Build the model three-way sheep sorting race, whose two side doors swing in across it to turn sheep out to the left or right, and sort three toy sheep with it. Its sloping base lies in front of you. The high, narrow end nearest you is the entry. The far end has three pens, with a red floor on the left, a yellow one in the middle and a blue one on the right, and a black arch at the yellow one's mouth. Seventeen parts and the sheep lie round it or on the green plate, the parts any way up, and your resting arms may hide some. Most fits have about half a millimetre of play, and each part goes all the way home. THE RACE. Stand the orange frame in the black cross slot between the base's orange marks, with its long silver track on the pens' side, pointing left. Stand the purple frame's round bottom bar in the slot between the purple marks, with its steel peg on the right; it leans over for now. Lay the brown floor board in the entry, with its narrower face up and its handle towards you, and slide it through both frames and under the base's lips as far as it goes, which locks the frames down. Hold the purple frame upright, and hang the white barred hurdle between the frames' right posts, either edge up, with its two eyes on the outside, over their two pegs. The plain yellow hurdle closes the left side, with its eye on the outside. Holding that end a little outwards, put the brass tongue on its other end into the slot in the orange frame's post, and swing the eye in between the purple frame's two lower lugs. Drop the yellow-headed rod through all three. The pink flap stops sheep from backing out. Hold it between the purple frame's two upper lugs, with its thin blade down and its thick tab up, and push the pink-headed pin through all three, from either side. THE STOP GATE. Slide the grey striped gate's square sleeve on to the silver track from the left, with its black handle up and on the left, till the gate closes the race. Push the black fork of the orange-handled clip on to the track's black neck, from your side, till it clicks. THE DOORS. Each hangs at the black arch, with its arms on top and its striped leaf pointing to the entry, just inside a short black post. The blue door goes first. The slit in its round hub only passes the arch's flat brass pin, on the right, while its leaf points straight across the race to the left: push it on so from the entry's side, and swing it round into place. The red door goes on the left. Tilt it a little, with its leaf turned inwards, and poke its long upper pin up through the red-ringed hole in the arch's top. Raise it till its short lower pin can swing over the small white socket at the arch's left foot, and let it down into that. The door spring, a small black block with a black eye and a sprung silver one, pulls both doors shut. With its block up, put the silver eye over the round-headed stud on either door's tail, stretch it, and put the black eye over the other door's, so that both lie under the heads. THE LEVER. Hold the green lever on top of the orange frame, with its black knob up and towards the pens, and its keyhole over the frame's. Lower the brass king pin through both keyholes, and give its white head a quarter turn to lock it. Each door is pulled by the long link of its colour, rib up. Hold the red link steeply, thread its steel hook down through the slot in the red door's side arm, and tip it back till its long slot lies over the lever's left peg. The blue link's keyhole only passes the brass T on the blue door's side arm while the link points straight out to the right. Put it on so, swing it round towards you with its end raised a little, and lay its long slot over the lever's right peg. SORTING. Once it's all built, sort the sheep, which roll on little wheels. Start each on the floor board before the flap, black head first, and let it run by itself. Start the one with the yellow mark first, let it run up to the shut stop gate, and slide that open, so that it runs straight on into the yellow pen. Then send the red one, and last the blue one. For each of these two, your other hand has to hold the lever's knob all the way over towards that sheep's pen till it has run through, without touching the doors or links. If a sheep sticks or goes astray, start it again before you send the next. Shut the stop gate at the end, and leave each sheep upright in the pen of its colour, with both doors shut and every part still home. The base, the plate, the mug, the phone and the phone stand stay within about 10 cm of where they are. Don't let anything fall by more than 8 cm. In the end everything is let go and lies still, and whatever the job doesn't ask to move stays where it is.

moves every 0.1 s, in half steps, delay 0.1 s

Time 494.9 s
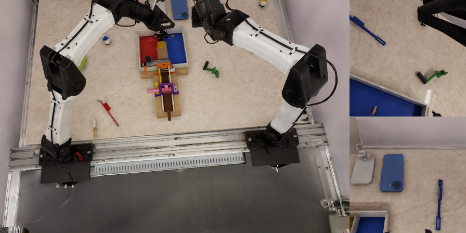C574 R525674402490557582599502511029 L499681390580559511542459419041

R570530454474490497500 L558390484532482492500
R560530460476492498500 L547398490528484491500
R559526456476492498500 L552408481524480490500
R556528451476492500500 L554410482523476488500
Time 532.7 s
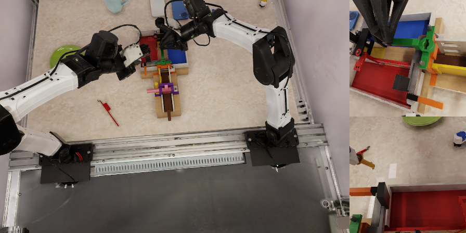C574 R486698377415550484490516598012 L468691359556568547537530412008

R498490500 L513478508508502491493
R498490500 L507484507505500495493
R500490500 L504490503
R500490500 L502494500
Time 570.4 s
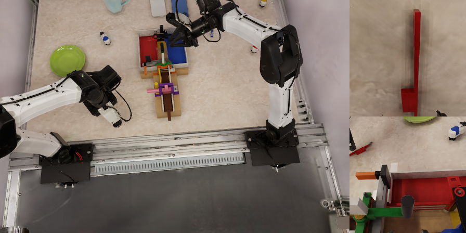C574 R495695379415549483491518598024 L432721324495599509420501440049

L501526508
L499526506
L499522506
L499522506
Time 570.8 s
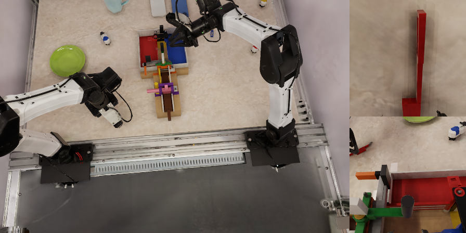C574 R495695379415549483491518598024 L432725325495599510420502440049

L497522504499500504500
L495522503
L496520501
L494514501
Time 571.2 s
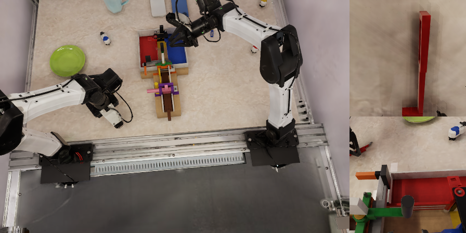C574 R495695379415549483491518598024 L431727325495599510420502440049

L496508501
L497504504
L497504504
L498504502
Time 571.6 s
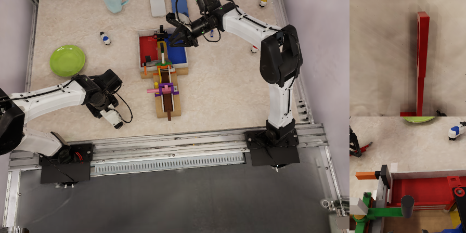C574 R495695379415549483491518598024 L431728325495599510420502440049

L498504502
L498504502
L498502502
hold
hold
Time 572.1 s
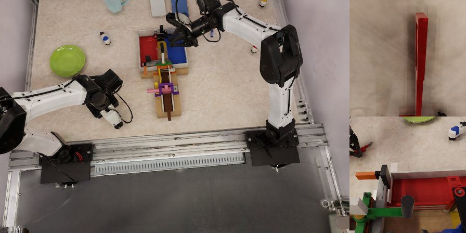C574 R495695379415549483491518598024 L431729324494599509420501440049

L500498502500500500460
L500500502500500500460
L500500502500500500472
L500500502500500500491
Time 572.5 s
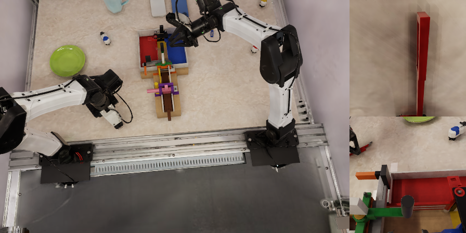C574 R495695379415549483491518598024 L431729325494599509420501440017

L500498502500500500491
L502498502500500500492
hold
hold
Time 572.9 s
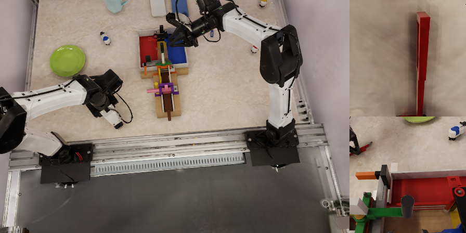C574 R495695379415549483491518598024 L431729325494599509420500440017

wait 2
L501474496496498499490
L501448492494496499490
L520432504496490489490
L536424515500486480490
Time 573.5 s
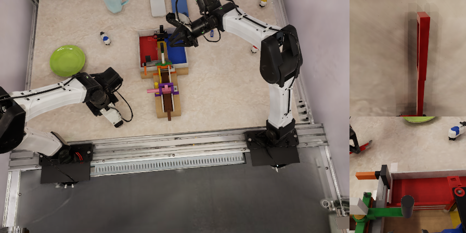C574 R495695379415549483491518598024 L431726326494599508420500439017

L538434515500484476490
L549444521500478469490
L558450525499474463490
L555458522498476465490
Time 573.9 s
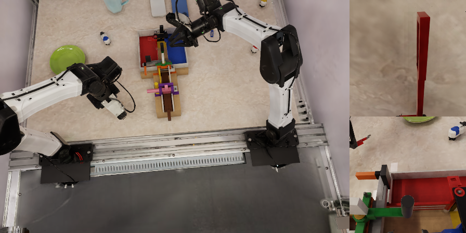C574 R495695379415549483491518598024 L437717331503599511425509435017

L562456530499476461490
L569456535497476459490
L565462534499478461490
L571458544500478457490
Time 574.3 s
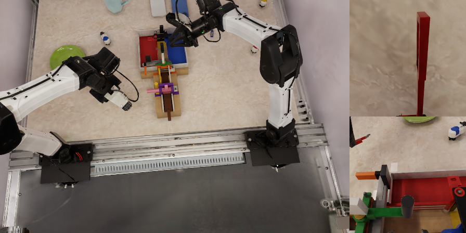C574 R495695379415549483491518598024 L445711337517598513436521426017

L575456546498478455490
L568458541499482459490
L572448550500482455490
L574444550501482451490
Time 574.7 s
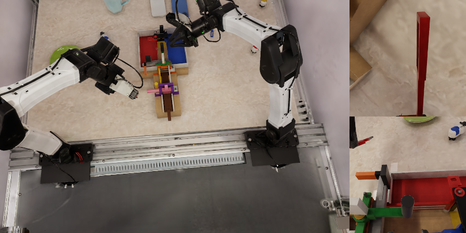C574 R495695379415549483491518598024 L451707342528595515445528422017

L569446547500484455490
L573440554501484451490
L575436555499484449490
L570438550501486451490
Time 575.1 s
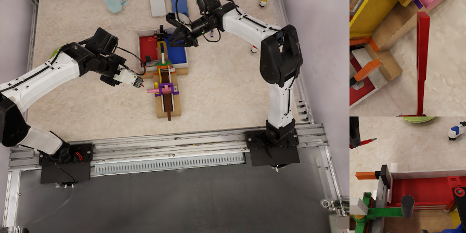C574 R495695379415549483491518598024 L457702349541589518457536418017

L569432555502488447490
L571428558502490445490
L565432555501492449490
L568426561502492445490
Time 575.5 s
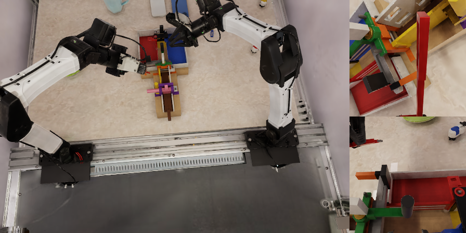C574 R495695379415549483491518598024 L464696357555581521470543415017

L568422561503494442490
L562426552504496448490
L560422560505498442490
L562416562505502438490
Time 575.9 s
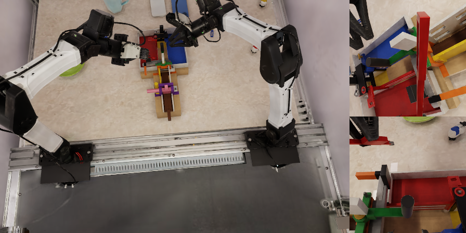C574 R495695379415549483491518598024 L470691366567570524483547413017

L554424551506504446490
L549424554508506445490
L547420553509508441490
R512492525503512486500 L542424559510512435490
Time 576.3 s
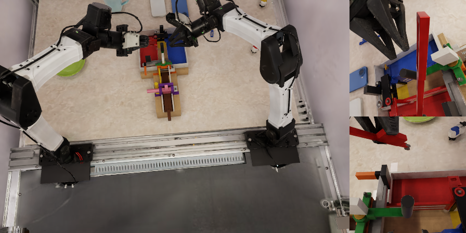C574 R495695379415549483491518598024 L474687374579556526495548413017

R524484547505522472500 L533430563510514433490
R519466562511532463500 L518440554510520435490
R511446573517538461500 L510448543512526435490
R491464570518544459500 L503468527512526445490
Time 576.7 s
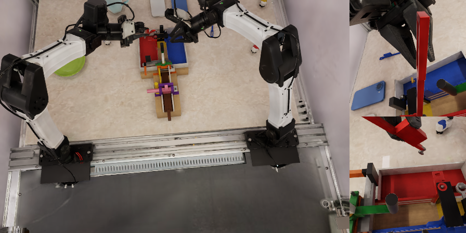C574 R496693385419558492500513599024 L476685385590535526507548413017

R478490565516546458500 L498488512512526455490
R479514545506536467500 L501488492512522470490
R477526536505532472500 L505488483510518477490
R483520536504530480500 L510484479509514483490
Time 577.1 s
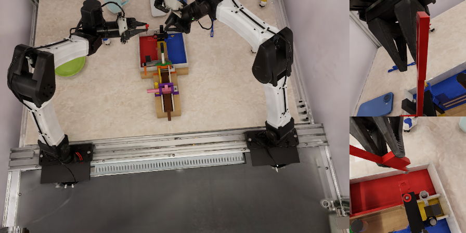C574 R491690392429570510516502599024 L475688391596519521510548413017

R479504539509530485500 L510486479508512487490
R477492536510526490500 L508496481504510491490
R479488527509520494500 L506502481501510494490
R488486520507516495500 L505506483501508494490
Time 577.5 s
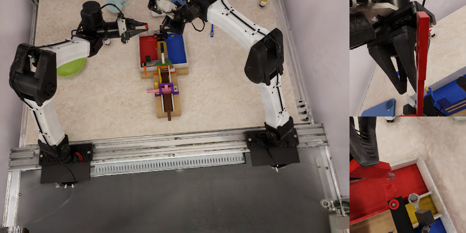C574 R487693396437575519525498597024 L475687391597514520510550414017

R499486518505512497500 L505508483501508494490
R503484517504510499500 L505512483501508494490
R501482514504508501500 L503514482501508496490
R502482513502506502500 L503512482499508496490
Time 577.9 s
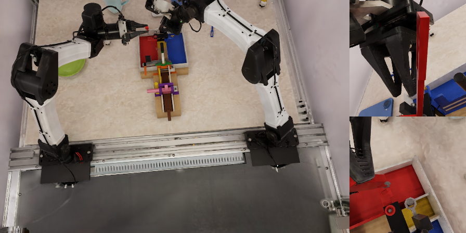C574 R486694397439576522528495596024 L475690391597514519510550414017

R500482510502506502500 L503508482501508496490
R500484510 L503502482501506494490
R501490506 L503498482503506494490
R501496504 L503494482503506494490
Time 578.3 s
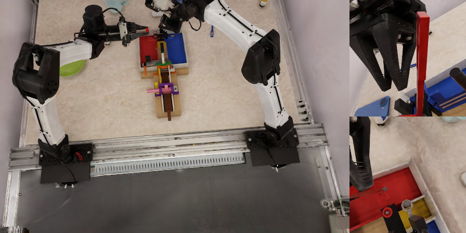C574 R486692398439575524530495595024 L475692390597515519509549414017

L505492485503506494490
L505492487501506496490
L505492487501506496490
L504492489500506498490
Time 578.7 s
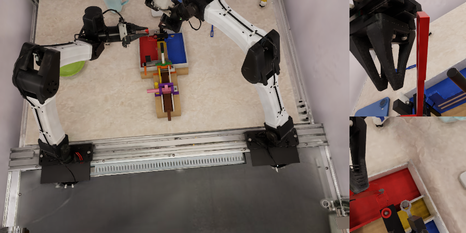C574 R486692398439575524531495595024 L475692389597513518509550414017

L503494492
L503496494
L503496496
hold
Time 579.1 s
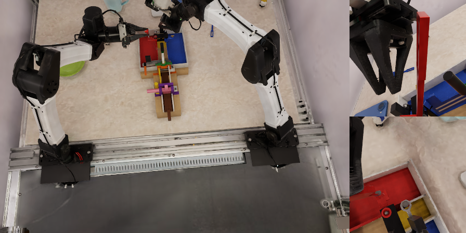C574 R486692398439576524531495595024 L476691388598512516508550414017

hold
L502500500
L502502502502496502490
L502502500
L502504502
L502504502501494504490
L503502505503494505490
L505504505503494505490
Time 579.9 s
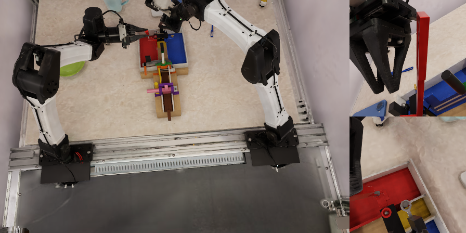C574 R486692398439576524531495595024 L475692388598513516508549413017

L506506503503492505490
L508506501503492507490
L508508499503492507490
L506502501503494505490
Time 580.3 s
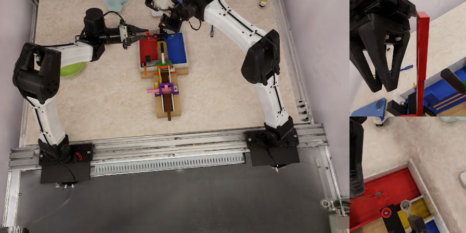C574 R486692398439576524531495595024 L476693388597514518508549413017

L504498503503494505490
L501496504504496503490
L501496504504496503490
L501496504504496503490
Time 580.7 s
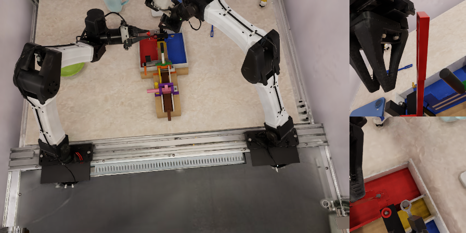C574 R486692398439576524531495595024 L476694388597515518509549414017

L502496502504496503490
L502496500
L502494500
L500490498
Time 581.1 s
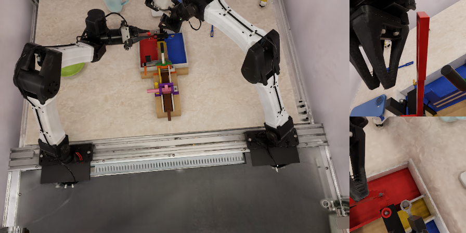C574 R486692398439576524531495595024 L476695389597516520509550414017

L500490498
L500490498
L500494498
hold
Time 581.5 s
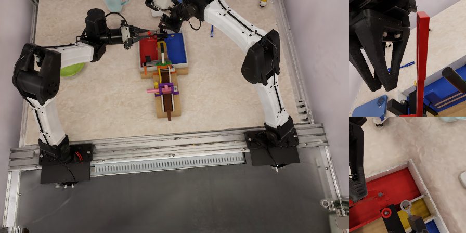C574 R486692398439576524531495595024 L477693388597516520510551414017

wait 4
L498498500
L498500502
hold
L498500502502500500490
hold
L498502500
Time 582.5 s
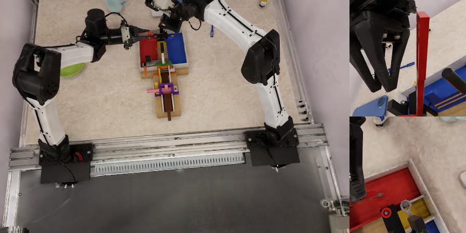C574 R486692398439576524531495595024 L477694388597516520509551415017

L498504500
L500504500
L500506500
L500506500
L500506500
L500508500
L500510500
L500510500
